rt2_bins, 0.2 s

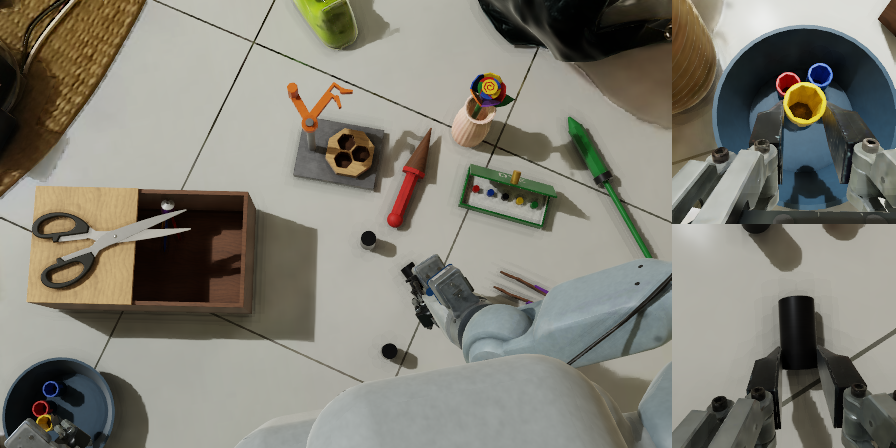R 235 -103 17, 38 18 -91, 44 -90 0, 23. L 120 467 119, 45 35 -82, 63 -78 1, 24. Camera 115 53 1435, 16 -3 -99, -17 -99 0

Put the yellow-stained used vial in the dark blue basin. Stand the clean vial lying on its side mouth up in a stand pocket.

0 128 128 128 128 128 128 255 123 139 104 128 128 130 255
